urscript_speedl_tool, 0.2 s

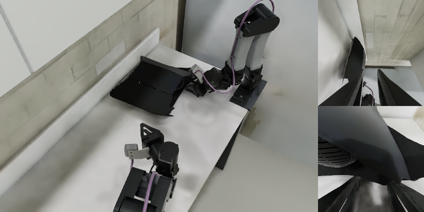R 147 958 903, -71 54 46, 52 -4 85, 51. L -53 793 538, -47 5 88, -1 -100 5, 25. Camera 974, 0 78 63, 100 0 0

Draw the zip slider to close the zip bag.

speedl(in_tool([-0.001, 0.001, -0.004, -0.01, -0.02, -0.01]), a=5) # right
rq_move(222) # right
speedl(in_tool([0.000, 0.000, 0.000, 0.00, 0.00, 0.00]), a=5) # left
rq_move(181) # left
